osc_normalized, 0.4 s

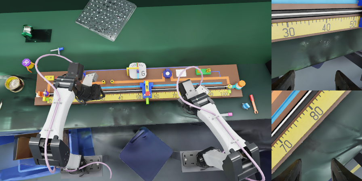R 281 -251 126, 25 -20 -95, -72 -69 -5, 35. L 319 193 171, 1 -44 -90, -2 -90 44, 46. Camera 81 24 1084, 27 -1 -96, -5 -100 0

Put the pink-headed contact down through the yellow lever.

[-0.067, -0.290, -0.064, 0.057, 0.038, -0.260, 0.24, 0.000, 0.000, 0.000, 0.000, 0.000, 0.000, -0.03]
